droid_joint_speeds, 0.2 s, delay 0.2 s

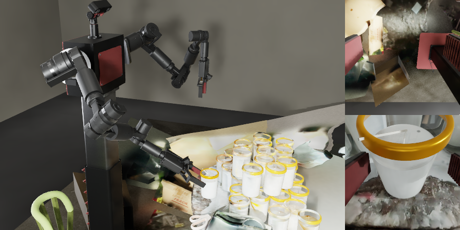R joints -57 52 25 -103 -17 58 97, 582 -227 79, 82 22 -53, 26 -97 0, 84. L joints 51 72 -97 -112 -48 142 -51, 369 463 252, -2 -2 -100, 4 -100 2, 86. Camera 981 -1740 959, -32 88 -34, 94 34 0

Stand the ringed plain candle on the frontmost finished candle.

[0.00, 0.05, 0.00, 0.10, -0.03, -0.06, 0.02, 0.00, 0.00, 0.00, 0.00, 0.00, 0.00, 0.00, 0.00, 0.00]
